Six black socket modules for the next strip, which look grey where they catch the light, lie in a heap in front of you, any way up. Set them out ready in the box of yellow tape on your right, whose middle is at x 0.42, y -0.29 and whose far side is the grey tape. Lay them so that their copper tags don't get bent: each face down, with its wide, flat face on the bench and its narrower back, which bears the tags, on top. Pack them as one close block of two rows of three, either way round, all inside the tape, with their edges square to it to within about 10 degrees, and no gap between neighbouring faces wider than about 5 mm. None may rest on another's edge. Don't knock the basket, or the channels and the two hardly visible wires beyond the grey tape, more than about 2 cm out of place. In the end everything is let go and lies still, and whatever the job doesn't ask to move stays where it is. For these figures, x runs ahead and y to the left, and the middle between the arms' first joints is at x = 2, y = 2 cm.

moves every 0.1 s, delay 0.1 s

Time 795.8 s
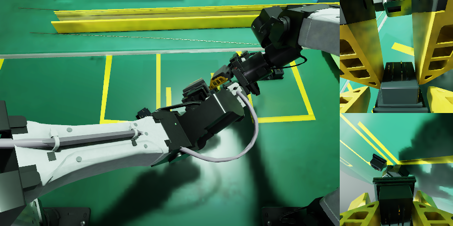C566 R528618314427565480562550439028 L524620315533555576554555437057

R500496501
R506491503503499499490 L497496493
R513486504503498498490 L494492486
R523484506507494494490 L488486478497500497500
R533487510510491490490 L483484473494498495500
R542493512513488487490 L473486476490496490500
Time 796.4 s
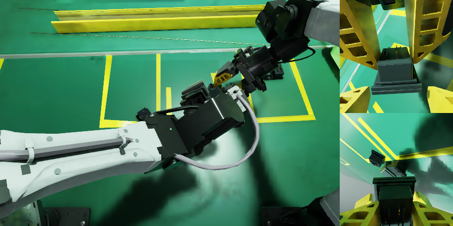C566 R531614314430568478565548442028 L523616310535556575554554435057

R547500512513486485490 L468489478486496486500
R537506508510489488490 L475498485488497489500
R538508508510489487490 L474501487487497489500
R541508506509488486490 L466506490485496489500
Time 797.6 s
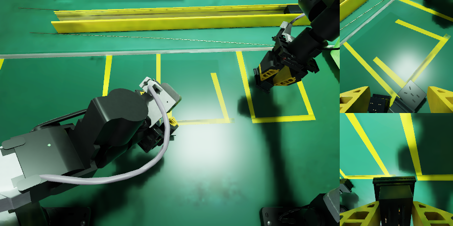C566 R565615321465592483592530476028 L492606298551560562571512430057

R538512506506489487490 L467509492486499491500
R531510505505492489490 L472510493488499494500
R533512504505492489490 L475507492488500492500
R535515504505491488490 L472509491486501492500
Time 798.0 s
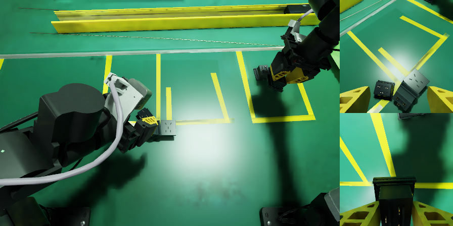C566 R573617324476596487596523486028 L483605296556559558572500431057

R537519503505489486490 L466509490485500492500
R537522501504489484490 L470506489486501490500
R530524501503489485490 L474505489487503490500
R524524501503489485490 L476507488487504491500
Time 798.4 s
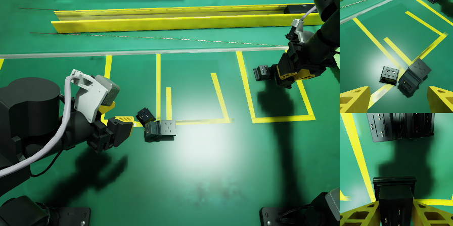C566 R581622328487599494599513497028 L471605295558560555575486436057

R517525500501493489490 L478506488488505491500
R511524499498496493490 L481504487490505491500
R507519496497497496490 L490504489492506494500
R504520496496498497490 L493503490493506494500
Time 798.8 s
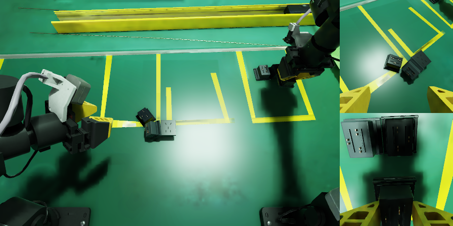C566 R585627331496600498600504504028 L462605293562560550575474439057

R503518497497499498490 L491503492493504494500
R503518497497499498490 L489501494494503494500
R502516495497499498490 L494499495496504495500
R502514494497499498490 L496497496497504495500
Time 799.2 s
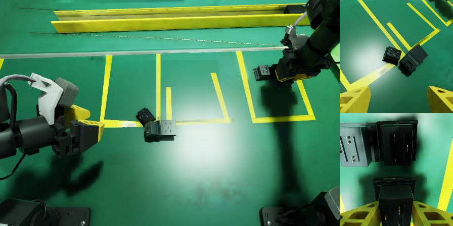C566 R586631332497600498600503504028 L457606291566559546572466440057

R502513494497500499490 L496496497497503496500
R502514494497500499490 L495496498497502496500
R502514494496500499490 L494494500497502496500
R501514494496499499490 L494493500497502495500
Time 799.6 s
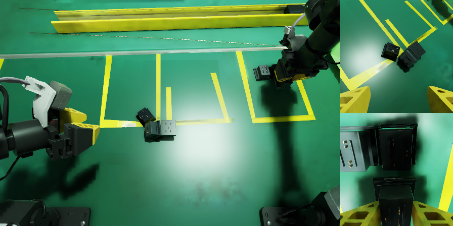C566 R586632333498600498600503504028 L455606289568559544571462441057

R501514495497499499490 L495492501498502496500
R502511495 L498493501499502496500
R502509495 L500493502500502497500
R501509493497500499490 L501495502499502498500
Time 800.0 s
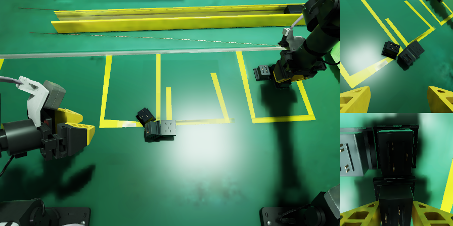C566 R586633333498600498600503504028 L454606289569558543570460441057

R501509493497500499490 L500495502
R501509493497500499490 L500496502
R501509493497500499490 L500496502
R502508494497500499490 L500497502
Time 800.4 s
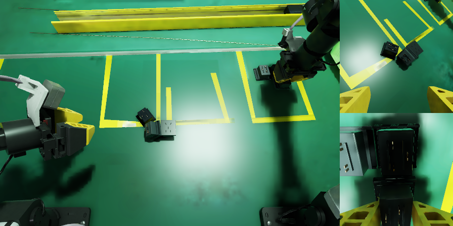C566 R586634333498600497600503505028 L454605289570558542569460440057

R501505496 L500498501
R501502498
hold
hold
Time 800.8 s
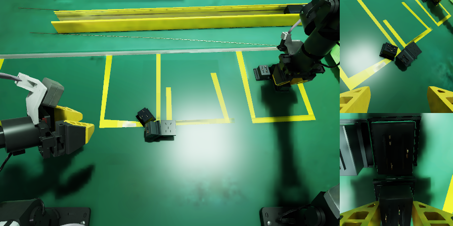C566 R586635332498600495600502505028 L454604289571557541569459440057

hold
R500501500
R500502500500500499490
R500503501
R500503502
R500503502500500498490
R500503502
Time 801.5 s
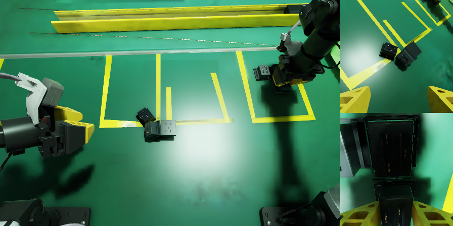C566 R587636332500600495600501505028 L454604289571557541569458440057

R500502503
R499502503501501499490
R498502504
R498501504
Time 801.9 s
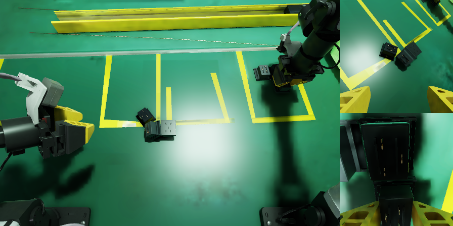C566 R588637332501600495600500505028 L454604289571557541569458440057

R498501502
R498500502
R498499502
R498499502
R498500502
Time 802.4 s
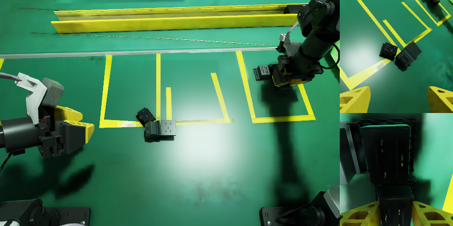C566 R587637332501600495600499504028 L454604289571557541569458440057

R499499502
hold
hold
hold
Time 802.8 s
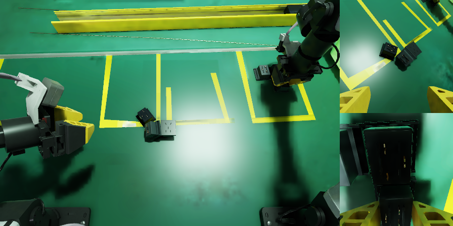C566 R587637332501600496600499504028 L454604289571557541569458440057

R500499501501499500514
R500499501501499500507
R500500501500499500505
hold
hold
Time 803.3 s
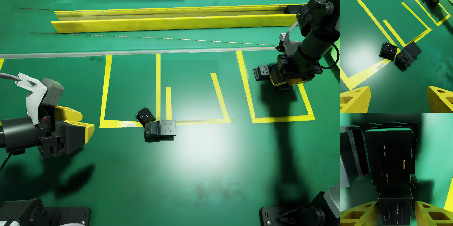C566 R587637333501600496600499504035 L454604289571557541569458440057

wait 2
R500493500
R500487500
R500476502
R500468505
R492462504504497500500
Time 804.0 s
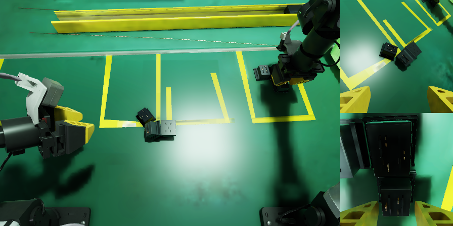C566 R587634332501600493600499504035 L454604289571557541569458440057

R483458502506494500500
R471459498507492501500
R465459498509491501500
R473466499508494501500
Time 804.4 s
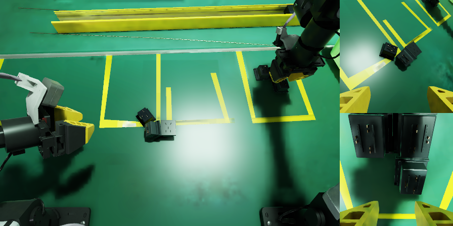C566 R579627330501600493599499512035 L454604289571557541569458440057

R472471496507495502500
R469474493505496502500
R473476493505498502500
R469476492505498502519
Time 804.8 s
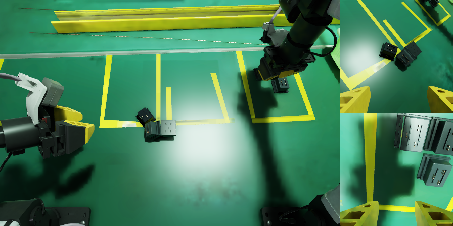C566 R570623329502600496598499520035 L454604289571557541569458440057

R467477491505498503519
R473478492505499503509
R470478491505499503500
R466478489504499503500
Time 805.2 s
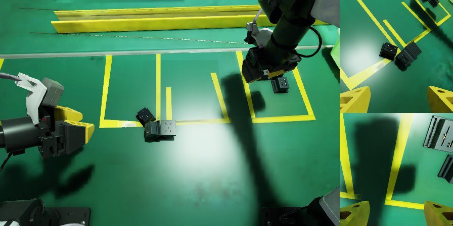C566 R560620327502600497597499526053 L454604289571557541569458440057

R471479491504499503500
R468478492505499504500
R466476493506499504500
R472476494506500504500
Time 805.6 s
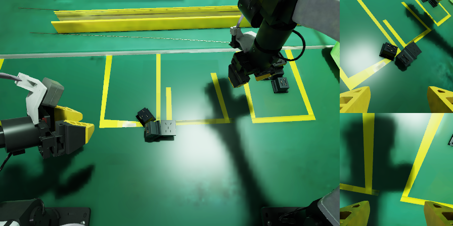C566 R549619323503600497595499531053 L454604289571557541569458440057

R468476493506499504500
R465475493506499505500
R471477495505500505500
R468478493505499504500
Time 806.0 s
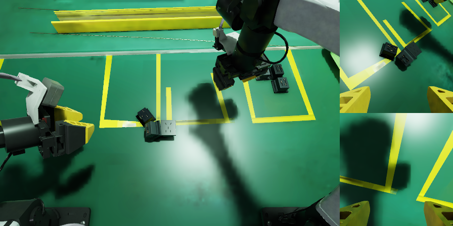C566 R538616320502600500593499537053 L454604289571557541569458440057

R465481492504499504500
R471483494503500504500
R468487493502499503500
R466491492501499503500
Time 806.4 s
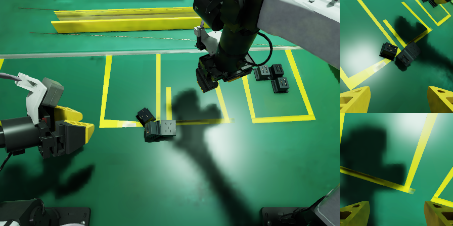C566 R529612317500600503591499540053 L454604289571557541569458440057

R472494494
R469494491501499502500
R466493491501498502500
R471494494
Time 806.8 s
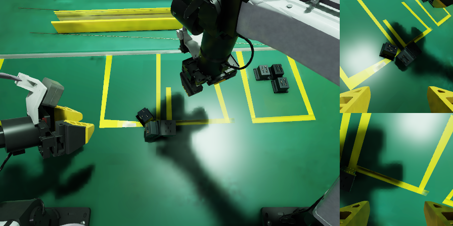C566 R519611314499600504590500544053 L454604289571557541569458440057

R469495493501498502500
R467494493501499502500
R473494495
R469495493501498502500
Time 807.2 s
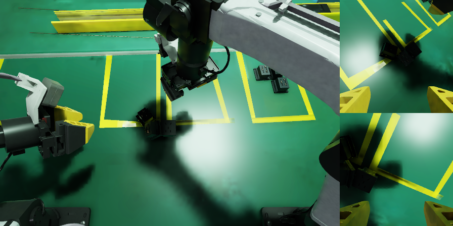C566 R508610311497600504587500549053 L454604289571557541569458440057

R466496493501498502500
R472496494
R470498492501497501500
R467498493501497501500
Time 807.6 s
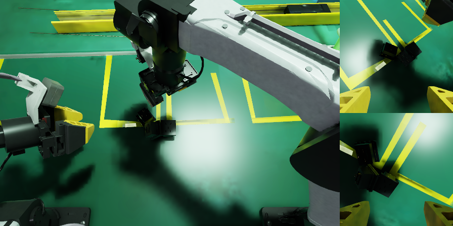C566 R497610308497600504584500554053 L454604289571557541569458440057

R473498496
R475502495502497502500
R478503497502497502500
R479502497502497501500
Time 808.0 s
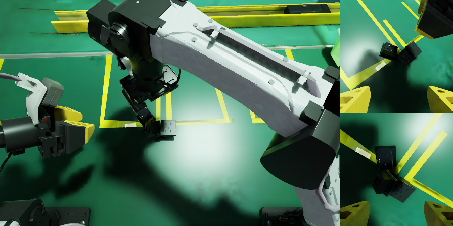C566 R488611306495600505581501558053 L454604289571557541569458440057

R483502498
R491506499501499500500
R497507502
R500509503
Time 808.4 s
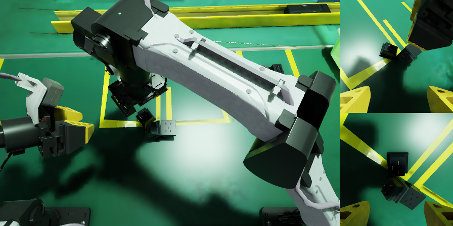C566 R482613305494600506579501561053 L454604289571557541569458440057

R502511502500500499500
R502510501
R502509501
R502508501
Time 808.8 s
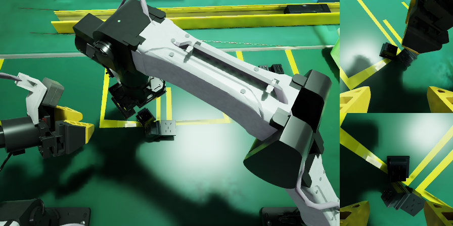C566 R481617305494600506579501561053 L454604289571557541569458440057

R503506501
R503502500
R503499500
R503498501
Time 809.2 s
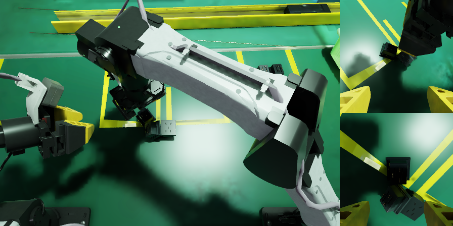C566 R481619305495600506579501561053 L454604289571557541569458440057

R502498501
R502497501
R502496501
R502496501
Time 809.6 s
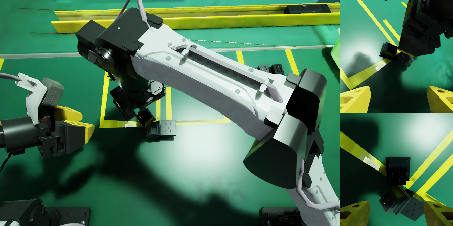C566 R482620305495600506579500561053 L454604289571557541569458440057

R501495501
R501494501
R500494501
R500494500
R500494500
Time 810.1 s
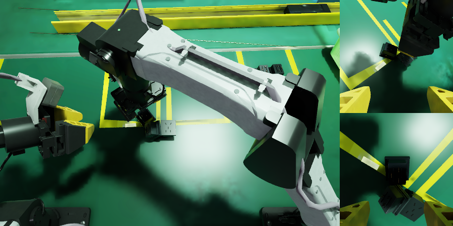C566 R482620305496600506579500561053 L454604289571557541569458440057

R500495500
R500497500
hold
hold
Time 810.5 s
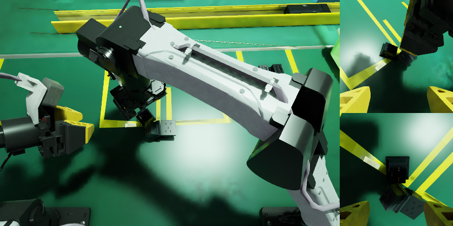C566 R482618305495600506579500561053 L454604289571557541569458440057

hold
R500509501
R499518502
R500524501499499500500
R501526501
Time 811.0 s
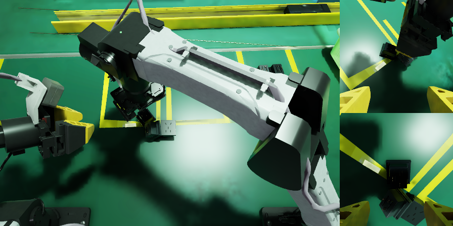C566 R481622306494600507579501561053 L454604289571557541569458440057

R501523500
R500520501
R501512501
R501512501
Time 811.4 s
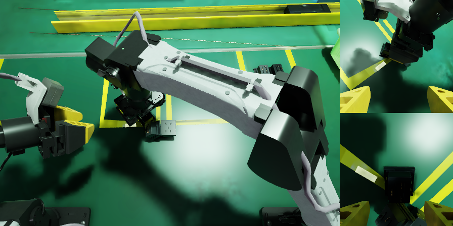C566 R481629306494600507578501562053 L454604289571557541569458440057

R501514501
R501514501
R502513500
R501514501
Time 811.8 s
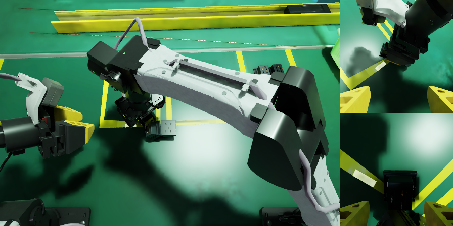C566 R480632306493599507578501563053 L454604289571557541569458440057

R502515501
R502516501
R502518500
R503516500498500498500
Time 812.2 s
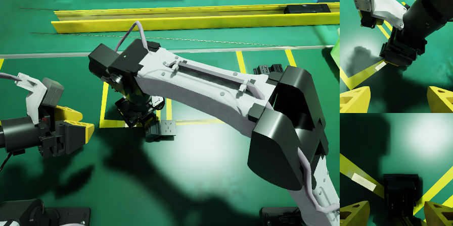C566 R480634306492599508578501563053 L454604289571557541569458440057

R503514500498500498500
R503513500498500497500
R503512500498500498500
R503512500498500498500
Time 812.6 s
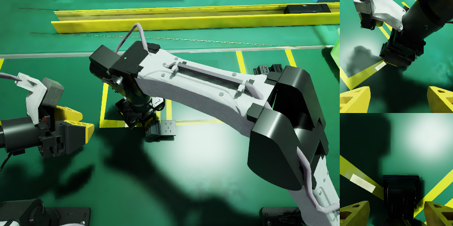C566 R480635306492599508578501563053 L454604289571557541569458440057

R503512500498500498500
R503512500498501498500
R503511500498501498500
R502509500
R501505500
hold
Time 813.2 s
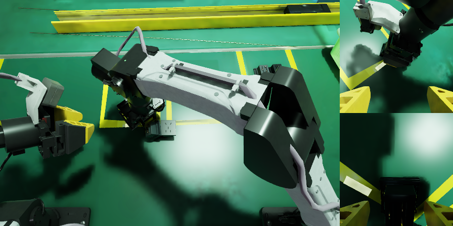C566 R481637306494600507578500563053 L454604289571557541569458440057

hold
hold
R500499500500500500460
R500499500500500500460
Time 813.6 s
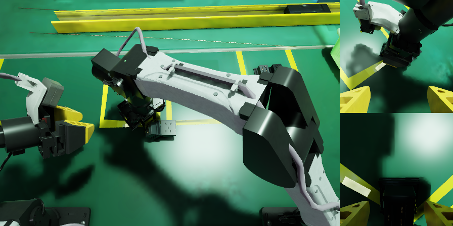C566 R481637306494600507578500563043 L454604289571557541569458440057

R500499500500500500469
R499500499499500500474
R499500499499500500474
R499499500500500500474
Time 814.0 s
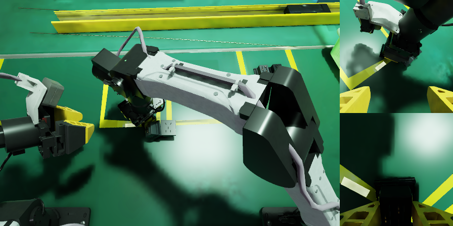C566 R481637307494600507578500563028 L454604289571557541569458440057

R499490500 L506501501500503503500
R500481500 L511502501500506507500
R498467501 L516502502500508510500
R495457503502501503490 L517501504501509512500
R506458506502505504490 L517502505500508513500
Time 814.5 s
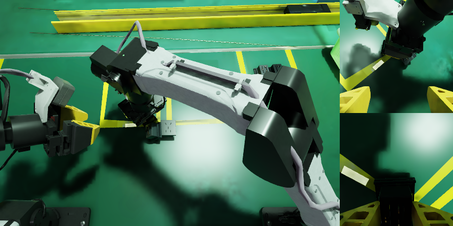C566 R482631306498600505578499563028 L458605289569563534566463435057

R518463508502509504490 L517502505500508513500
R521469507502508504490 L511502504501505510500
R528466507503509504490 L511503504501505510513
R533467505503508504490 L514503503500507511513
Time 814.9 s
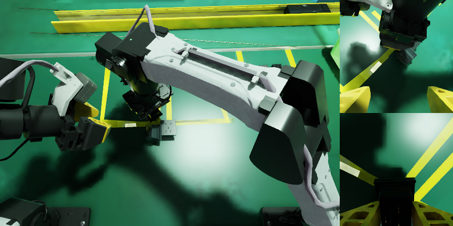C566 R488628308499600503582499557028 L463605291565570529564470429060

R526471504503507505490 L513502502500506510506
R529473507504507505490 L513502503500506510500
R533476507504507504490 L515501502501507511500
R528477505503505504490 L513501503501506509500
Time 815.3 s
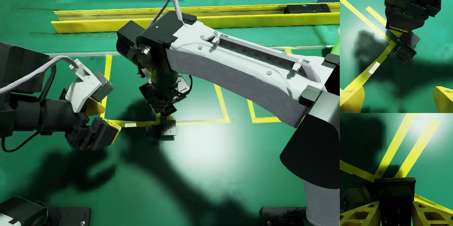C566 R500625309500600503587499550028 L468606291559578522561476424069

R529477507504505504490 L513502502501507510500
R532479506504505504490 L515502503501508512500
R527480504504504504490 L514501503501508510500
R530480506504504504490 L514501503502508510500
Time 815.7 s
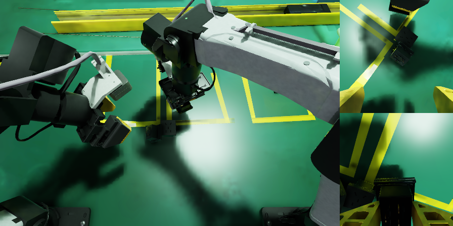C566 R509624311500600503590499543028 L472606292553583517557480421069

R533481507504504504490 L515501502502509511500
R528482505504503503490 L514501502502508510500
R530483507504503503490 L514502503502509510500
R532484506505503503490 L516502503502510512500
